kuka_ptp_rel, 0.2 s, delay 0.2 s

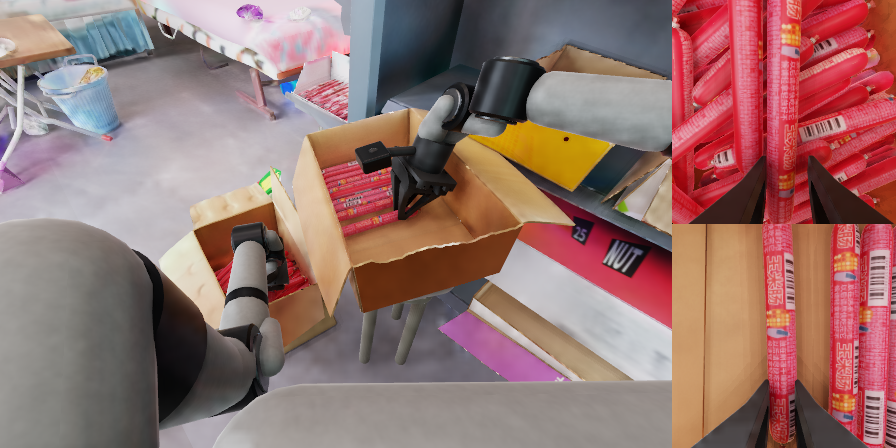R joints -62 45 -61 -111 6 37 -75, 464 -54 477, -15 27 -95, 97 24 -8, 15. L joints -7 -5 12 -72 -1 67 1, 525 217 157, 21 -1 -98, 17 -98 5, 26. Torso joints 127. Base. Camera 64 58 864, 69 0 -72, -1 -100 0

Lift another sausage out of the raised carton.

R: PTP_REL {A1 -0.05, A2 0.00, A3 0.00, A4 0.00, A5 0.00, A6 0.00, A7 -0.09}
R: GRIP(7.3)
L: PTP_REL {A1 1.37, A2 0.08, A3 -0.26, A4 -3.88, A5 0.08, A6 1.47, A7 0.01}
L: GRIP(27.4)
